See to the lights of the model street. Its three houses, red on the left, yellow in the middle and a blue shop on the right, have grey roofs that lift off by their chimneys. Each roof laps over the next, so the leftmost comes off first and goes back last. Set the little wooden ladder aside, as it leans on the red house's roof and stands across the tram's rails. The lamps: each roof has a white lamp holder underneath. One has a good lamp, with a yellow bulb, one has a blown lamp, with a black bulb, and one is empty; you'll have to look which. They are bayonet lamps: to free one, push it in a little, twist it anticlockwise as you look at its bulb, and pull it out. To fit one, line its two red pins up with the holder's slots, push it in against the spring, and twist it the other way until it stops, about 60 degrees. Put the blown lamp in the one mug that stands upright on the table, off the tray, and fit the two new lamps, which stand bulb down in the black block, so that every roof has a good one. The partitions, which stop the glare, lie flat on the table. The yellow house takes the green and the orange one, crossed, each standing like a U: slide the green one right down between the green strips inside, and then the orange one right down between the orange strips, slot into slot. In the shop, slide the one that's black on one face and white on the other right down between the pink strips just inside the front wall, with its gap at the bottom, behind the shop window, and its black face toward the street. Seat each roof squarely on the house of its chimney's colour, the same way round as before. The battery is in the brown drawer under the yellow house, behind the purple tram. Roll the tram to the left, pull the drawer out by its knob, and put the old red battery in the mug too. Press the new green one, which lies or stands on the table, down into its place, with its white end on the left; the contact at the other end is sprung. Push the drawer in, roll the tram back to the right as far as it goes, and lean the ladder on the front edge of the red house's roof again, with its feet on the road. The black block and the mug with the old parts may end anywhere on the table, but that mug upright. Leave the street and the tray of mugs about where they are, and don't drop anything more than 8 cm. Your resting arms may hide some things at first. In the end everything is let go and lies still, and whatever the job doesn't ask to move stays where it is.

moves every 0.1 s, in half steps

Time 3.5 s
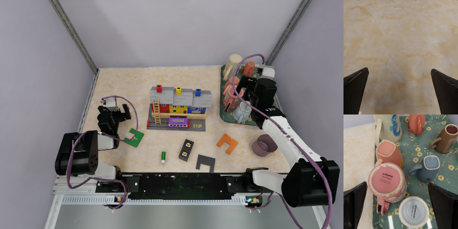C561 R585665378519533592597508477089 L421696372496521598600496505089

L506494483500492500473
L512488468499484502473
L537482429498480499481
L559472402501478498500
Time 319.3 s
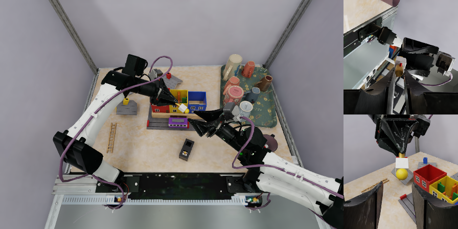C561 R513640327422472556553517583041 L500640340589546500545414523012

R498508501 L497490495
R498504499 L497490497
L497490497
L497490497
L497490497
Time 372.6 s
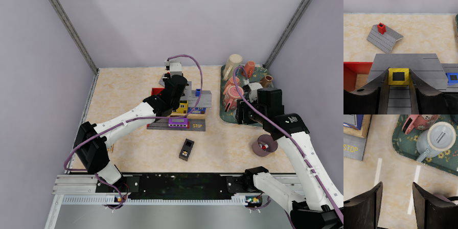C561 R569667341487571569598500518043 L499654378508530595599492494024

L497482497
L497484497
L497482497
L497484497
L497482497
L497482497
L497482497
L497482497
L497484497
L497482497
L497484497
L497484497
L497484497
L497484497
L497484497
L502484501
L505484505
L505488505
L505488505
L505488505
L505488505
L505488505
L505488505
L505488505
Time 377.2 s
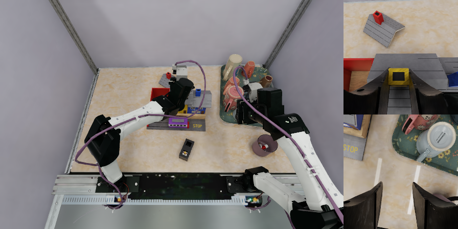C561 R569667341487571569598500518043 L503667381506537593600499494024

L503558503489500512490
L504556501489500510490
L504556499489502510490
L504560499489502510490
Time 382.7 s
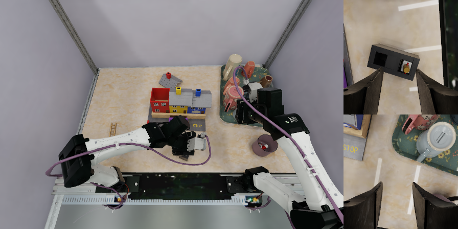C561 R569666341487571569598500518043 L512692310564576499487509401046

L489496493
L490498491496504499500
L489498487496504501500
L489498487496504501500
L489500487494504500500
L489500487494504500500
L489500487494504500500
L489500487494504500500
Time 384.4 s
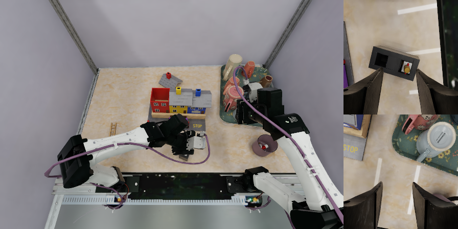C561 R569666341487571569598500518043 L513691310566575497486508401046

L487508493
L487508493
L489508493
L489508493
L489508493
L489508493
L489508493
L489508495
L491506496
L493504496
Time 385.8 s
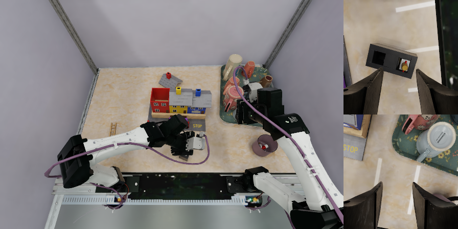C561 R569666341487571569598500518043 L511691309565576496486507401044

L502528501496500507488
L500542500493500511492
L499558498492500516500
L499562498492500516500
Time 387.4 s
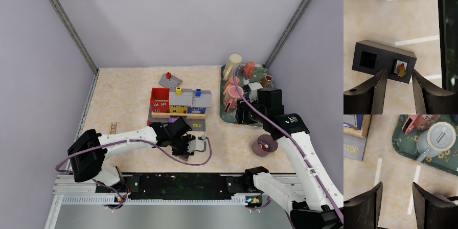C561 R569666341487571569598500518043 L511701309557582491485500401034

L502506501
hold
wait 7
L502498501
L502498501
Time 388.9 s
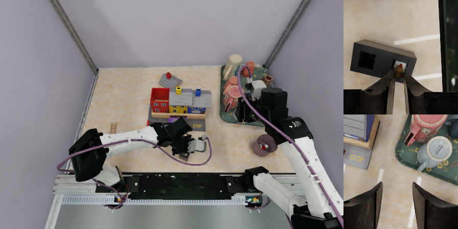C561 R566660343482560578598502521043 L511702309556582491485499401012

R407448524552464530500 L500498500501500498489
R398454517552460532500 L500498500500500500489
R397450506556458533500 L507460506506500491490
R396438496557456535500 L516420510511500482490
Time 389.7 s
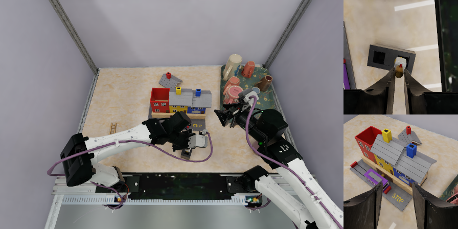C561 R541647339440508579580507560043 L513686310565576496486507401012

R430432434555456535500 L475382483497494487490
R437434424555456535500 L469382477485490488490
R446440428549460533500 L466386512456474495490
R449450435543464532500 L463390546428458498490
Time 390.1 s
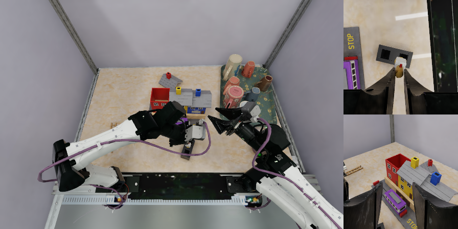C561 R532639329426479564565501576043 L511667312571570496492502400012

R452464477526480521500 L460390583410442495490
R455476513511494513500 L459406588401436491490
R463484530502500507500 L457424570396438486490
R473488532499504504500 L463426556398438478490
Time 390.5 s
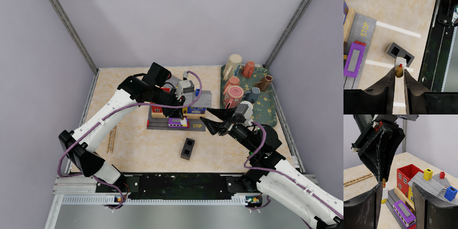C561 R524640329422475557559501581043 L505653334577563497525464410012

R487474519502504507500 L478430552403440469490
R492462508506502508500 L492432556407440461490
R495492505501502502500 L505450545400442462490
R494532507491502494500 L517462537396444463490
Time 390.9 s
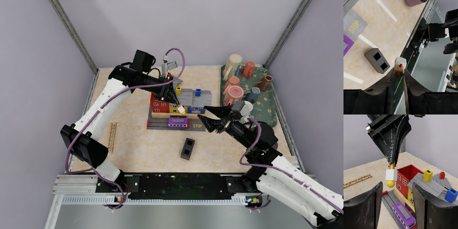C561 R522639330423474558560501580043 L502646344586552499541431440012

R495536505491502494500 L529452509396452463490
R495534505491502494500 L536438489396458463490
R497532503491502494500 L544430472415472468490
R497532503493502494500 L545426460435482471490
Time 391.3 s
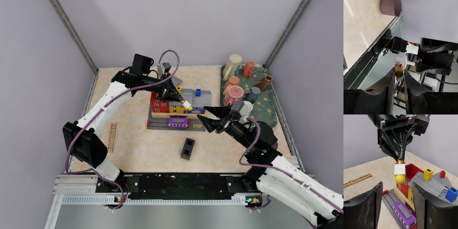C561 R522639331422475558560501580043 L506643347592538500538408495012

R497530503493502496500 L534434455460492477490
R497530505493502496500 L524450455477498484490
R497528503493500496500 L504484478486498492490
R497528503495500497500 L492514500487498501490
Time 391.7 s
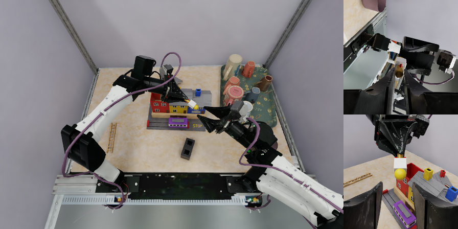C561 R522640331423476558560502580043 L510639344594533498533406508012

R497526503495500497500 L489518501491498502490
R497528503495500495500 L492512498493500502490
R497526503495500497500 L495512497494500500490
R497526503495500497500 L495512495494502500490
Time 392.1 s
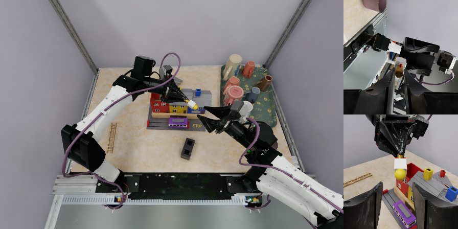C561 R522640331423476558560502580043 L509640344594533498533406509012

R497526503495500497500 L495512495494502500490
R497526503495500497500 L495510495494502500490
R497526503495500497500 L495510495494502500490
R498524501495500497500 L495512495494502500490
R498514499 L495512495494502500490
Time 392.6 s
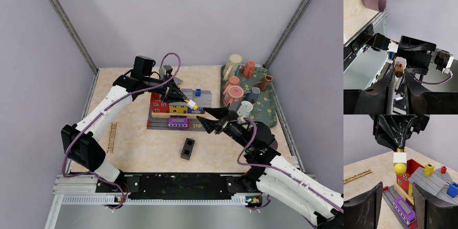C561 R522643331422478559560502580043 L509640344594533498533406509012

L497512495494502500490
L497512495494502500490
L497512495494500500490
L495510495494500500490
L495510495
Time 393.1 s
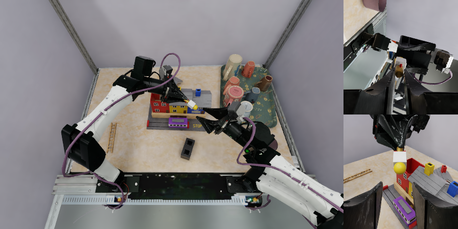C561 R522643331422479559560503580043 L509640344594533498533406510012

L497510495
L497508495
R494462509511500507500 L497506497
R486420515523500516500 L497506497498500501490
R475414526523500516500 L497506497
R467414533521500514500 L497506497
R467418531519500513500 L497506497
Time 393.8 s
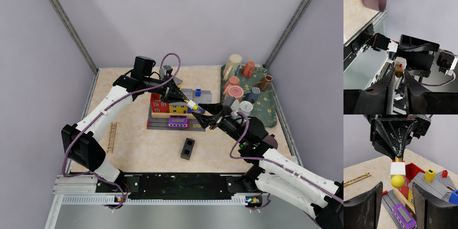C561 R517641336422477558559502580043 L509640344594533498533406510012

R473428526517502513500 L497506497
R479432519516502510500 L497506497
R481440516514502510500 L497504497
R489472512508502502500 L499504498
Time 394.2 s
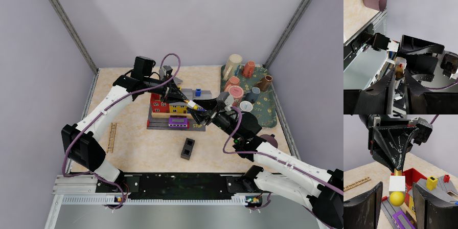C561 R513640339422477558559503581043 L509640344594533498533406510012

R494504507501500496500 L499504498
R499504504
hold
hold
hold
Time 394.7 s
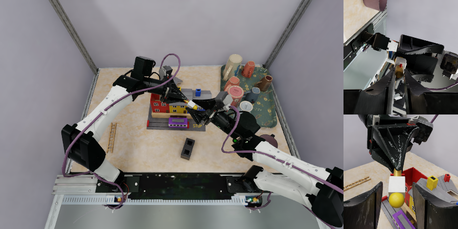C561 R512640339422477558559503581043 L509640344594533498533406510012

hold
hold
hold
R498496499
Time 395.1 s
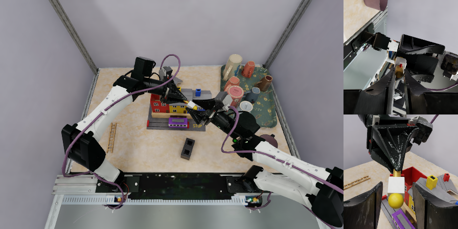C561 R512641340422478558559502580043 L509641344594534498534407511012

R498494499
R498494499
R500494500
R499492498
R501492498
R499492498502500501460
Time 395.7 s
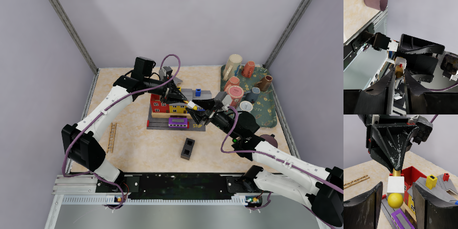C561 R512641340422478558559502580036 L509641344594534498534407511012

R500492500502500501460
R500492500502500501471
R502492501501500502479
R500492500501500502479
R500492500501500502479
R500492500
R500492500
R500492500
R500492500
R500492500
R500492500
R500492500
R500492500
R500492500
R500492500
R502492501
R502492501
R500492500
R500492500 L500498500500500500521
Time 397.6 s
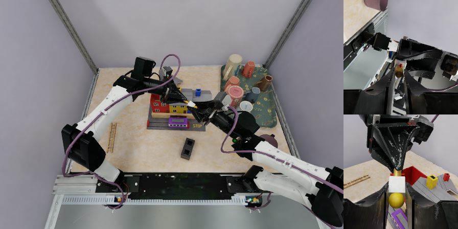C561 R512641340421479558559501581022 L509641344594534498534406511012

R500492500 L500498500500500500521
R502492501 L500498500501500498519
R502490501
R502490499
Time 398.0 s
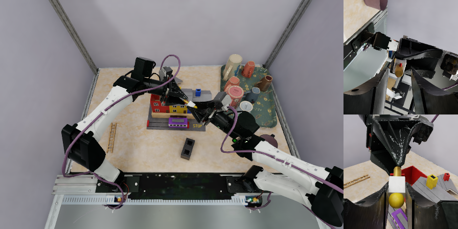C561 R511641340421479558559501581022 L509641343594534497534406511032

R501490498
R501490498 L499496502
R501490498 L498498499500500500500
R501490498 L497500495498502501500
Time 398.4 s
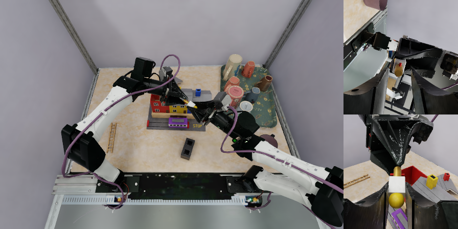C561 R511642340421479558559501581022 L509641343594533497533406511032

R501490498 L482488497500506500500
R502490501 L467476500504508499500
R502490501 L434468524512506501500
R502490501 L411468547520504503500
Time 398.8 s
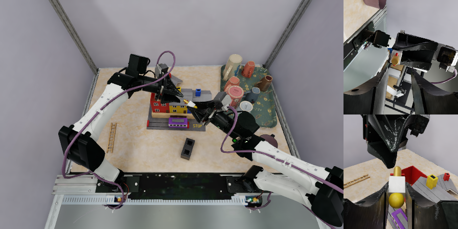C561 R511642340421479558559501581022 L502636345595532498532405506032

R501490498 L405500604542496515500
R502490499 L410544650557490527500
R502490501 L419578671566490534500
R502490501 L420590680571490537500
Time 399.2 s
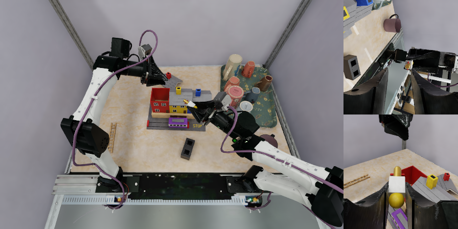C561 R511642340421479558559501581022 L490635363593535512537408484032

R502490499 L421588686581488539500
R501490498 L423578695592488542500
R501490498 L431594697591486546500
R501490498 L436608698588484550500
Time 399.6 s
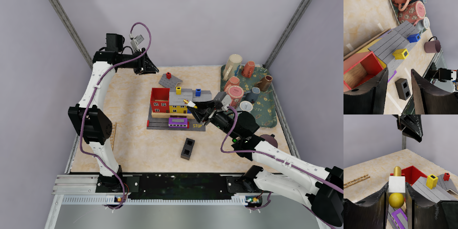C561 R511642340421479558559501581022 L477647392584541534554430453032

R502490499 L464612695590482552500
R502490501 L485608692592480553500
R502490501 L511608682594476553500
R501490498 L529602675596470552500
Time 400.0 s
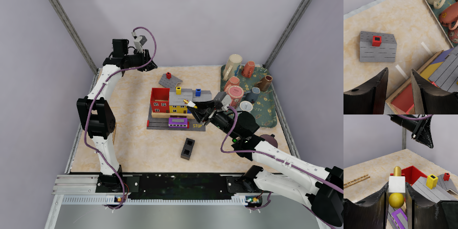C561 R511642340421479558559501581022 L474663415572540557569466436032

R502490499 L558614637583472546500
R501490498 L571622607571472539500
R502490501 L561598582547480525500
R502490499 L548568570530486512500
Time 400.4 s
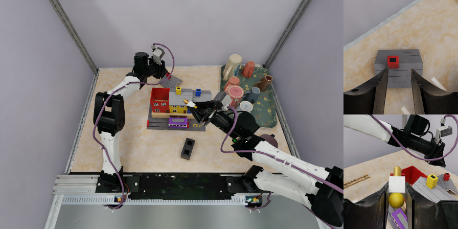C561 R511642340421479558559501581022 L486682425563535570575495434032

R502490501 L524536558519490507500
R502490499 L510518548514490504500
R501490498 L492526529503492503500
R501490498 L478548513491496504500
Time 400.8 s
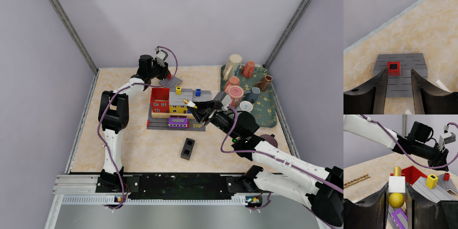C561 R511642340421479558559501581022 L488686428562534571576498435032

R501490498 L477552509491496504500
R502490501 L480552507491496504500
R502490501 L488548507491496504500
R502490501 L497548503491498504500
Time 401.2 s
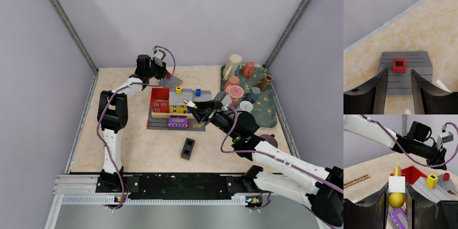C561 R511642340421479558559501581022 L485687429561534572577497436032

R502490501 L501548502491498504500
R502490501 L501548502493498504500
R502490499 L501548502493498504500
R501490498 L501546502493498504500
R501490498 L501548502493498504500
R502490499 L501548504493498504500
R502490501 L501548502493498504500
R502490501 L501548502493498504500
R501490498 L501548504493498504500
R501490498 L500500500500500500500
R501490498
R502490501
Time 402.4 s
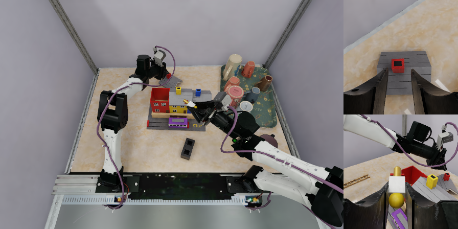C561 R511642340421479558559501581022 L485687429562534571576497435032

R502490501
R502490501 L497502503
R501490498 L497504503
R501490498 L498502501
R501490498 L500500500500500500500
R502490501
R502490499
R502490499
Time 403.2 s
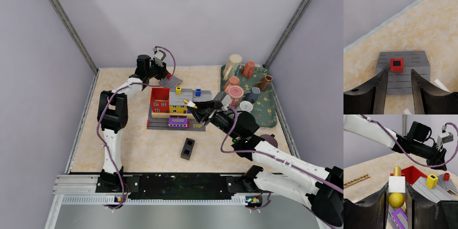C561 R511642340421479558559501581022 L486687428562534570576497435032

R501490498
R502490499
R502490501
R502490501
R501490498
R501490498
R501490498
R502490501
R502490501
R502490501
R501490498
R501490498
R501490498 L494506507499494502500
R502490501 L488512513501490504500
R502490501 L487514519500488506500
R502490501 L488516524500488506500
R502490501 L494516523501490504500
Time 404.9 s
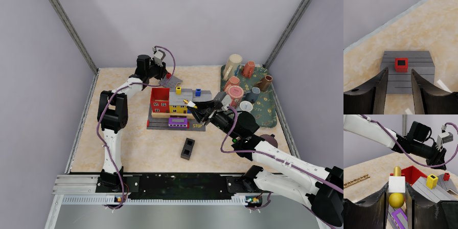C561 R511642340421479558559501581022 L484687430559535573578498438032

R502490501 L498514522501494504500
R502490501 L506532508495500503500
R502490501 L513554491489506501500
R501490498 L513558489487506501500
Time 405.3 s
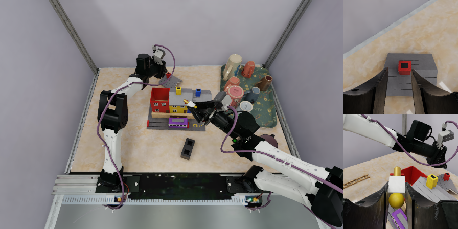C561 R511642340421479558559501581022 L484685431558534574579499439032

R501490498 L513558489487506501500
R501490498 L513556491489506501500
R502490501 L511556490489506501500
R502490501 L511556490489506501500
R502490501 L510556492489506501500
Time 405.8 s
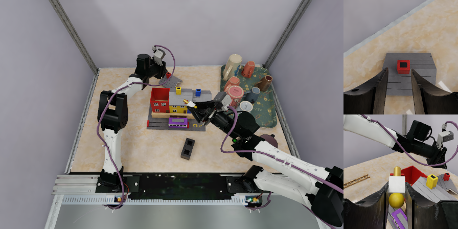C561 R511642340421479558559501581022 L484686430558534574579499438032

R502490501 L510554492489504501500
R502490501 L510554492489504501500
R502490501 L510552494489504501500
R502490501 L510552494489504501500
R502490499 L510554492489504501500
R501490498 L510552492489504501500
R501490498 L510552494489504501500
R501490498 L510552494489504501500
R502490499 L510552494489504501500
R501490498 L510552492489504501500
R502490501 L510552492489504501500
R501490498 L510546494491504502500
